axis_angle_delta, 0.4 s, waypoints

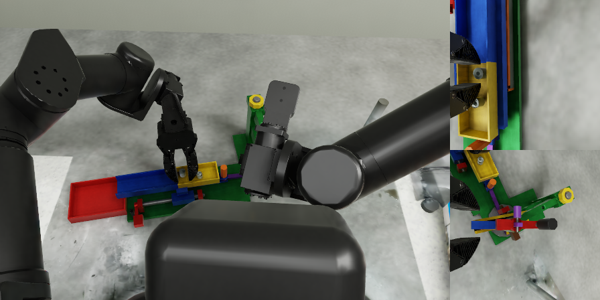R 380 -52 225, 52 -11 -85, -24 -97 -2, 36. L 450 142 70, -25 -6 -97, 21 -98 0, 26. Camera -20 18 833, 59 2 -81, 4 -100 0

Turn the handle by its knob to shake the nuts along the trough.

right position: 0.0 0.0 0.0; gripper: 3.7
left position: 0.9 0.1 4.8; rotation: -0.37 -0.87 -0.31 0.3; gripper: 2.6
